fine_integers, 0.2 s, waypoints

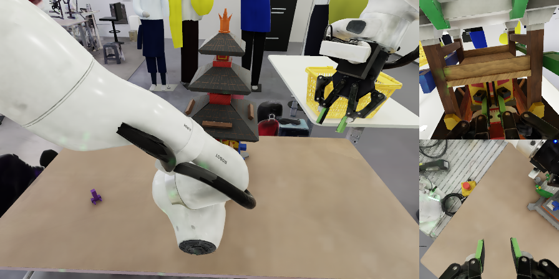R 353 -248 315, -25 28 -93, 75 66 0, 42. L 469 2 170, 99 -10 -2, 10 99 0, 17. Camera -101 18 577, 82 1 -57, 3 -100 2
35272,-24833,31511,-11485,-25306,-2203,4196,46888,227,16972,767,15892,-811,1735

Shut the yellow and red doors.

35267,-24846,31487,-11477,-25300,-2180,4171,47624,26,16870,844,15925,-795,1600
